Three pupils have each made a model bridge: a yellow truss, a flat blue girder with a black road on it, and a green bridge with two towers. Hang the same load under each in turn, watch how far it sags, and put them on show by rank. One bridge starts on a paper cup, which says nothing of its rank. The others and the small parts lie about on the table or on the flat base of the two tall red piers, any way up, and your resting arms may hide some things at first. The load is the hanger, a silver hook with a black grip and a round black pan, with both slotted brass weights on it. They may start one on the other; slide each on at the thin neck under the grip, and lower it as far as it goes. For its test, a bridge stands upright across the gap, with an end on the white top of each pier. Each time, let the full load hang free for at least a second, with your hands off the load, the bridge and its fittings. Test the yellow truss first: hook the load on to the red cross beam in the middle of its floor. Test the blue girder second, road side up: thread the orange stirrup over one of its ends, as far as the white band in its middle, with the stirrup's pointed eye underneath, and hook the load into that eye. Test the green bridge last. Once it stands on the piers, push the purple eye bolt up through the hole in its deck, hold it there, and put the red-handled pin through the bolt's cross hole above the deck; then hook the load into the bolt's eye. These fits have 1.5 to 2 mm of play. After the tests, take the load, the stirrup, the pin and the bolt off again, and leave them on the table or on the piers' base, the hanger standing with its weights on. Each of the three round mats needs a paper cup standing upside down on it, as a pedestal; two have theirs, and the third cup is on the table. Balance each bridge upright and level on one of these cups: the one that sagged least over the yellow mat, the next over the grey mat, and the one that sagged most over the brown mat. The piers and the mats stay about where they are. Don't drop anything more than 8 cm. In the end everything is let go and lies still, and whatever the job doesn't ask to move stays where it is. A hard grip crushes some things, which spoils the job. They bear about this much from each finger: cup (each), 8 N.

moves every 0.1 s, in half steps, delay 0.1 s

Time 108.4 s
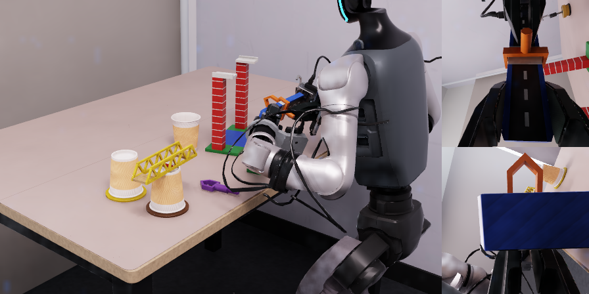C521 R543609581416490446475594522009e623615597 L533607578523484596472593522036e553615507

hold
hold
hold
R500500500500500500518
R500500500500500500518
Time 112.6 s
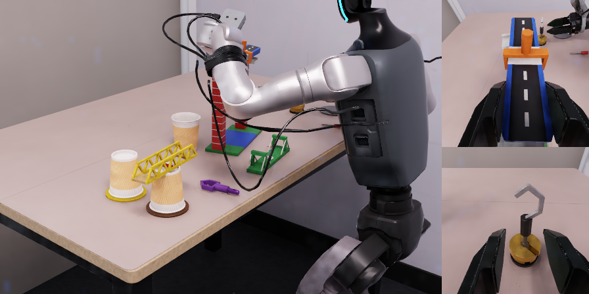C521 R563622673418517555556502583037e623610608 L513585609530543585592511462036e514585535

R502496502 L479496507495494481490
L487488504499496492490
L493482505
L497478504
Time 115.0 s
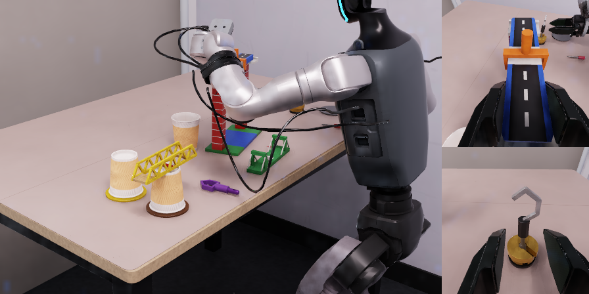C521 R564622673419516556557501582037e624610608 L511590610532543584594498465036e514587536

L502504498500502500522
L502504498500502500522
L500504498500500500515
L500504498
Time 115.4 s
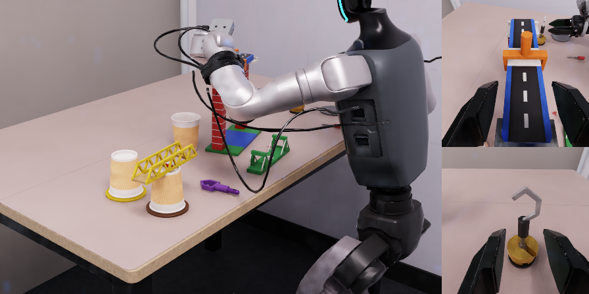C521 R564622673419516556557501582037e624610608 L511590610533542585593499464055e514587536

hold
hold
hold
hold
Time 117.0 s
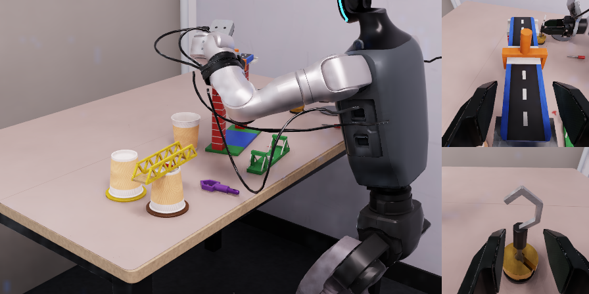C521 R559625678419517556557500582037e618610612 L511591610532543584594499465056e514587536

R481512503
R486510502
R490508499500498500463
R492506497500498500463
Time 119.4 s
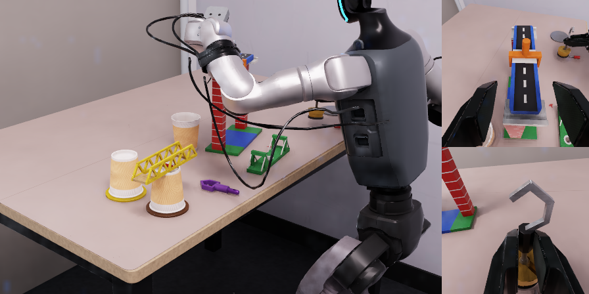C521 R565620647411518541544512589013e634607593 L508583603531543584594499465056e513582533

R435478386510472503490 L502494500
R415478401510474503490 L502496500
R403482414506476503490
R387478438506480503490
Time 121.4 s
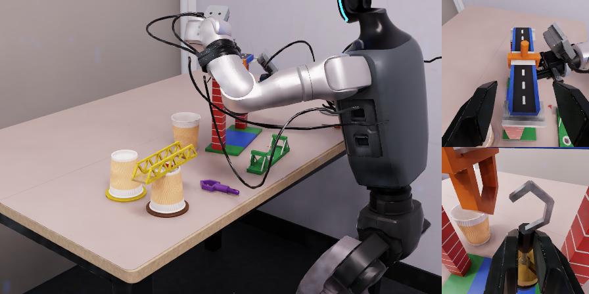C521 R513610625403518515515501599013e598615610 L508582603532543585594499465056e513581533

R498494500
hold
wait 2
R501496496500502498490
R499494490
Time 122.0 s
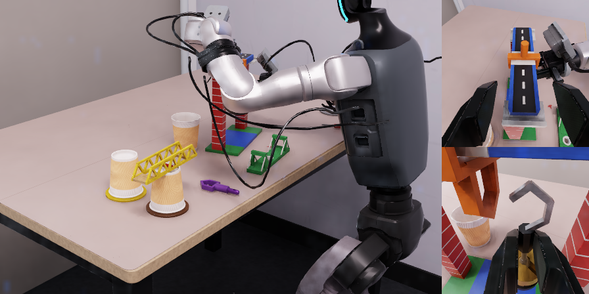C521 R512609624403517515515501599013e597615610 L508582603532543585594499465056e513581533

R499498482
R497502477
R496506471
R498506473
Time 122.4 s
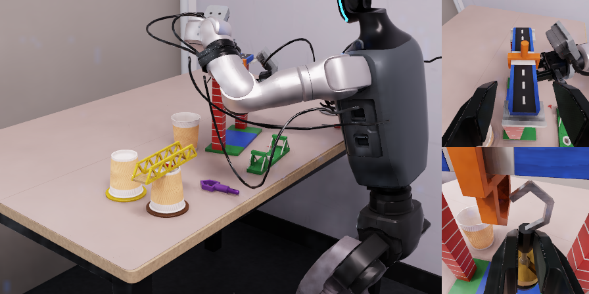C521 R512608622403517516516501599013e596616609 L508582603532543585594499465056e513581533

R498506473
R499508476
R500510484
R501516490
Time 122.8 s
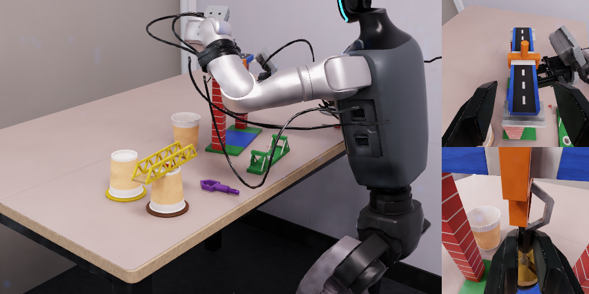C521 R511607618403517515516501599013e595616607 L508582603532543585594499465056e513581533

R501520496
R501520496
R500522498
R500524498
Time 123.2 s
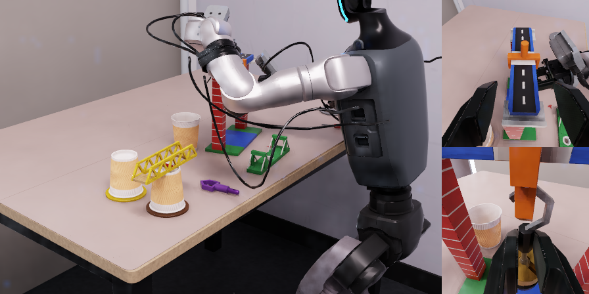C521 R511609618403517516516500599013e596616607 L508582603532543585594499465056e513581533

R500520498
R501514496
R503510496
R503510496
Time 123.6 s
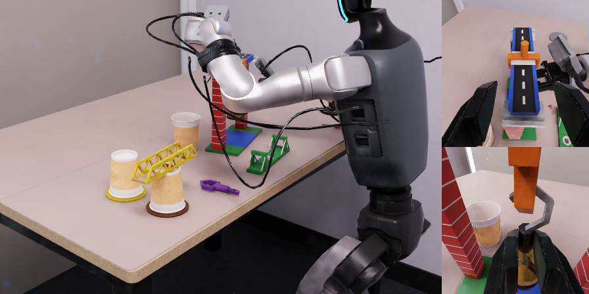C521 R511610618403517516517501599013e596617606 L508582603532543585594499465056e513581533

R503510496
R502508498
R500508498
R500504498
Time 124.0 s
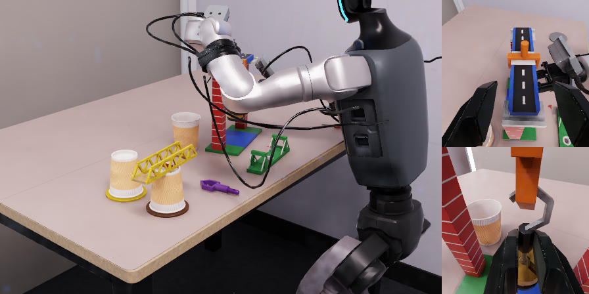C521 R511611618403517516516501599013e597617606 L508582603532543585594499465056e513581533

R500504498
hold
hold
hold
R500502500498500498528
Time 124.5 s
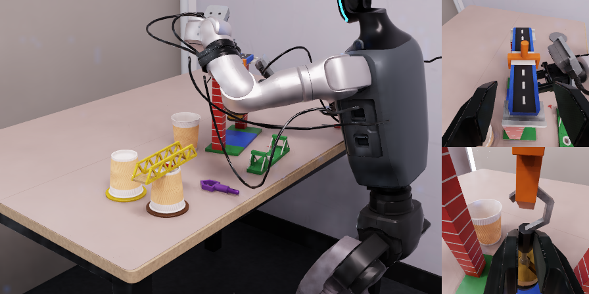C521 R511611617403517516516500599013e597617606 L508582603532543585594499465056e513581533

R500502500498500498528
R500504500498500498522
R500500502500500500505
hold
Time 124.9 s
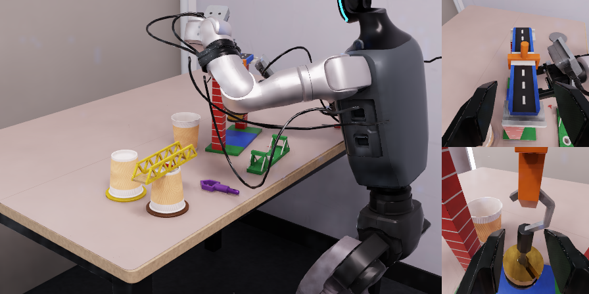C521 R511612617403518516516500599039e597617606 L508582603532543585594499465056e513581533

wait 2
R514492498
R529484496
R536480491
R531484494
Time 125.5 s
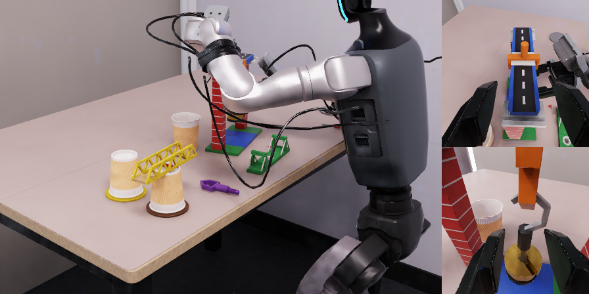C521 R514610617403517516516500599039e598617606 L508582603532543585594499465056e513581533

R525488495
R521492497
R515498496
R514498498
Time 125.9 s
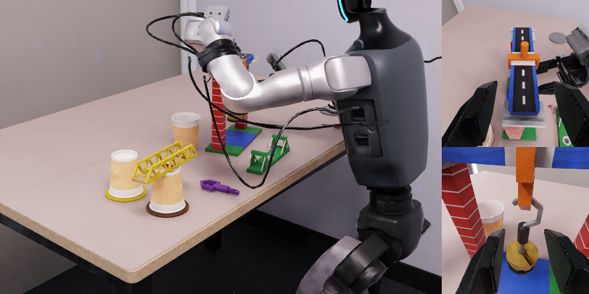C521 R517607616403517516516500599039e601617606 L508582603532543585594499465056e513581533

R516500498
R518498499
R517498496
R510500497
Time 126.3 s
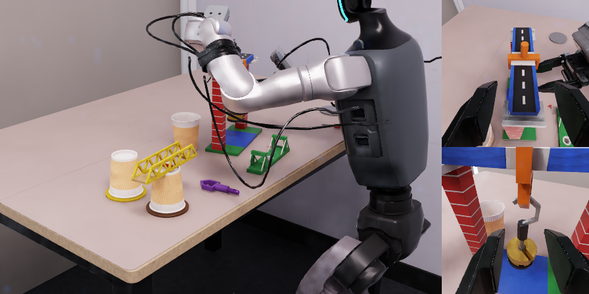C521 R520606616403517516516500599039e602617606 L508582603532543585594499465056e513581533

R506502499
R504506501
R504506501
R502506498
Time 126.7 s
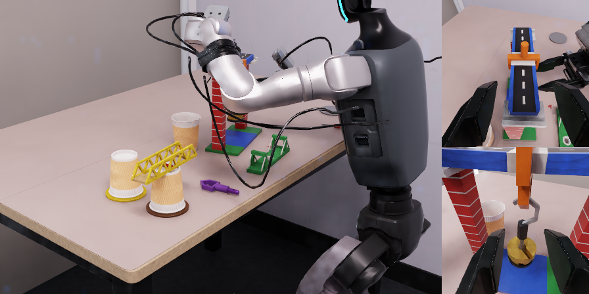C521 R521605616403517516516500599039e602617606 L508582603532543585594499465056e513581533

R502506498
R502504498
hold
hold
hold
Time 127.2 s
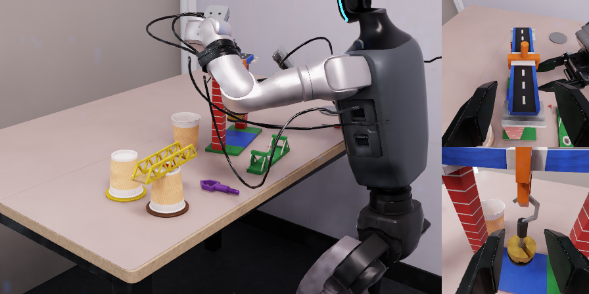C521 R521606616403517516516501599039e603617606 L508582603532543585594499465056e513581533

hold
hold
hold
hold
hold
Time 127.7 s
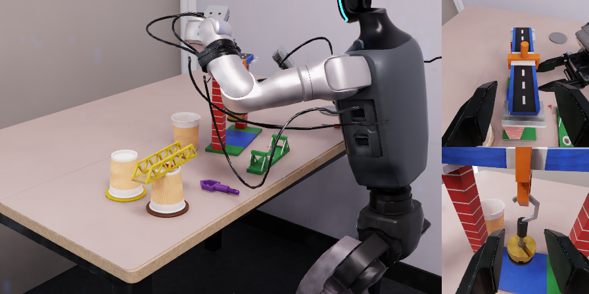C521 R521606616403518516516500599039e603617606 L508582603532543585594499465056e513581533

hold
hold
hold
hold
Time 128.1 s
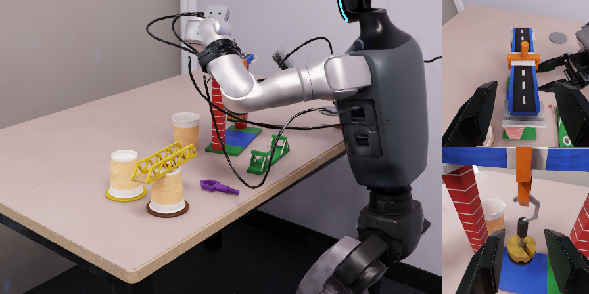C521 R521606616403518516516500599039e603617606 L508582603532543585594499465056e513581533

hold
hold
R488508502500500502500
R475516505502502502500
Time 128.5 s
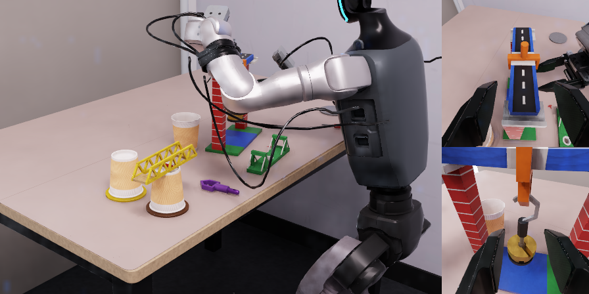C521 R521606616403518515516501599039e602617606 L508582603532543585594499465056e513581533

R467522507
R467518507
R473514506502504502500
R477510505
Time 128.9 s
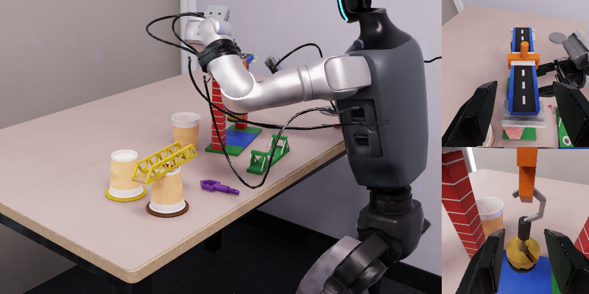C521 R516610616403518516517501599039e601617605 L508582603532543585594499465056e513581533

R481506505
R481502505
R487500504
R487500504
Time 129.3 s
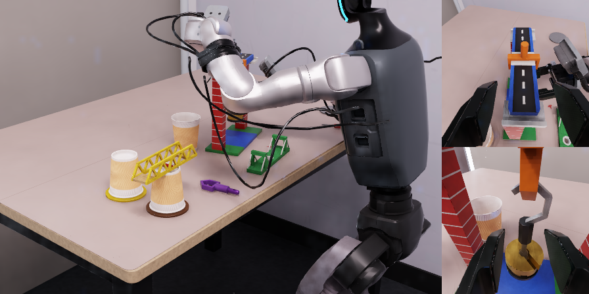C521 R514612617403518517518501598039e599617605 L508582603532543585594499465056e513581533

R485502504
R483502506
R488498502502500502461
R494496501502500502461
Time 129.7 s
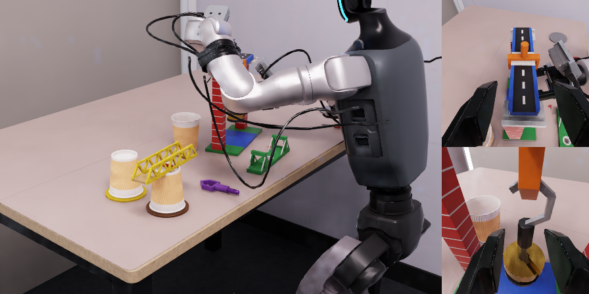C521 R511613617403518518518501598032e598617605 L508582603532543585594499465056e513581533

R496494501502500502474
R496492501502500502488
R496494501502500502488
R496494501502500502488
R498494502
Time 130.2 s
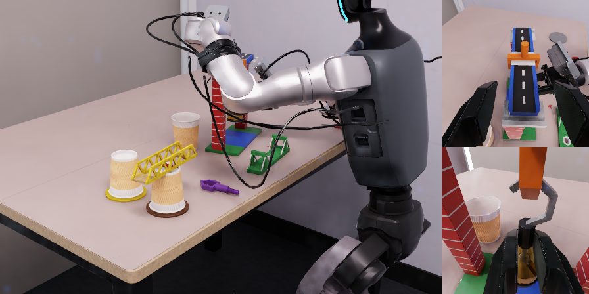C521 R511613617403518518518501598013e597617605 L508582603532543585594499465056e513581533

R498494502
R500496500
R500496500
hold
R500492500500502500490
R502488502502506498490
R502484502502508498490
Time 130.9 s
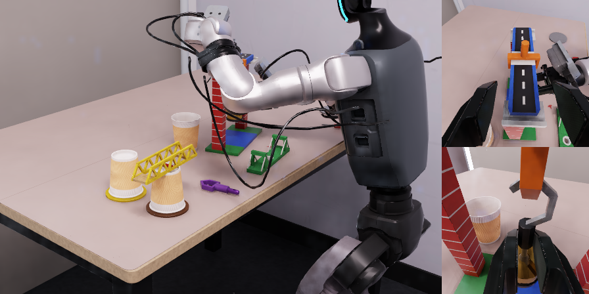C521 R511613617403518518518500598013e597617605 L508582603532543585594499465056e513581533

R502482502502508500490
R500486500
R500490502
R500492502
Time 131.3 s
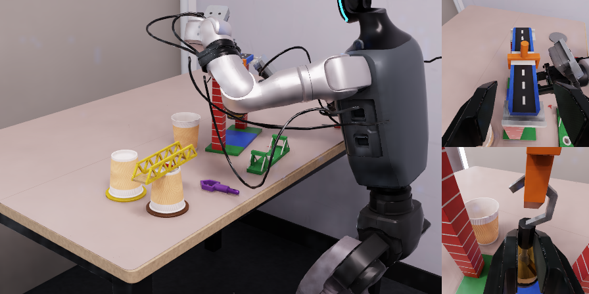C521 R511611617404519522522499598013e595617604 L508582603532543585594499465056e513581533

R500492502
R500492500
R500492500
R500492500
R498496500
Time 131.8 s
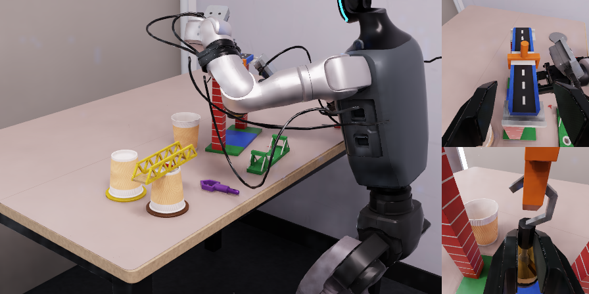C521 R511611617404519522522499598013e595617604 L508582603532543585594499465056e513581533

hold
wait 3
R503500505498500498490
R505498509497498495490
R508498517
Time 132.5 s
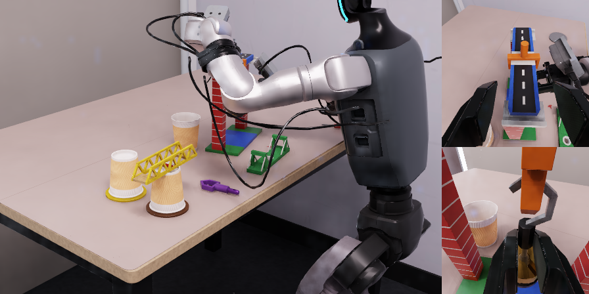C521 R511610618404519522523499597013e595617605 L508582603532543585594499465056e513581533

R509498519
R508500515
R506500513
R506500513
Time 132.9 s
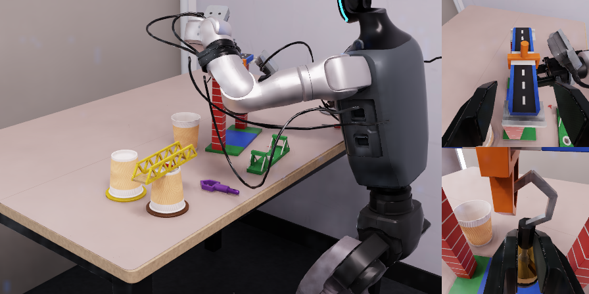C521 R512610621404520522522500598013e595616607 L508582603532543585594499465056e513581533

R508502517
R508502517
R508502517
R508504515
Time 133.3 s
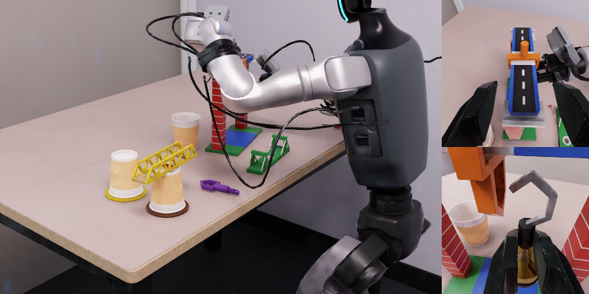C521 R513609623404520522522500598013e596616608 L508582603532543585594499465056e513581533

R507504511
R505504507
R504504503
R502504502
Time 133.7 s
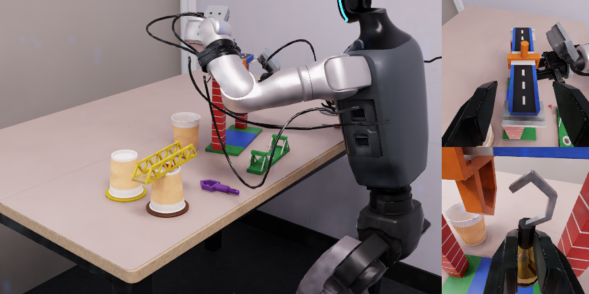C521 R514609625404520521522500598013e597616608 L508582603532543585594499465056e513581533

R502504502
R502504502
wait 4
R521512493496498499490
R542522486494494499490
R568530491490488503490
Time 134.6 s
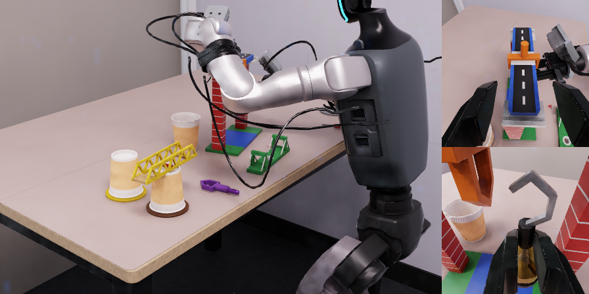C521 R516612625405522521522501598013e600616608 L508582603532543585594499465056e513581533

R579526501489482507490
R589516525491480509490
R591504541492478511490
R591484555498480512490
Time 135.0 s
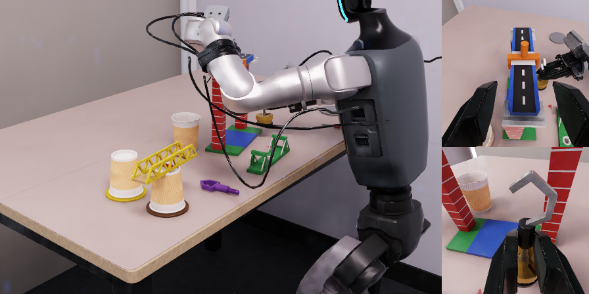C521 R531619626403523509512508599013e616614606 L508582603532543585594499465056e513581533

R592474561505480511490
R574476563511482510490
R556486564511484508490
R532512563509486505490
